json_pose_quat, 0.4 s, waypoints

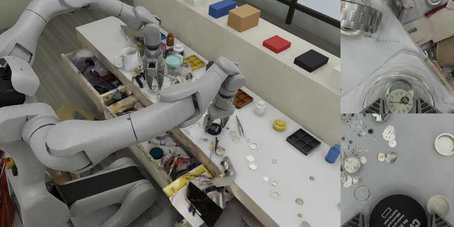R 639 -115 21, 6 20 -98, 95 -31 0, 72. L 584 254 25, 5 6 -100, -78 62 0, 35. Camera -51 -752 999, 42 58 -70, 81 -59 0
{"right": {"position": [0.639, -0.115, 0.021], "rotation": [0.062, -0.805, -0.584, -0.085], "gripper": 0.072}, "left": {"position": [0.584, 0.254, 0.025], "rotation": [0.034, -0.436, 0.899, 0.017], "gripper": 0.035}}

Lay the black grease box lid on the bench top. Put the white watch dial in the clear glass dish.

{"right": {"position": [0.638, -0.120, 0.064], "rotation": [0.062, -0.805, -0.584, -0.089], "gripper": 0.073}, "left": {"position": [0.583, 0.252, 0.068], "rotation": [0.033, -0.437, 0.899, 0.016], "gripper": 0.034}}
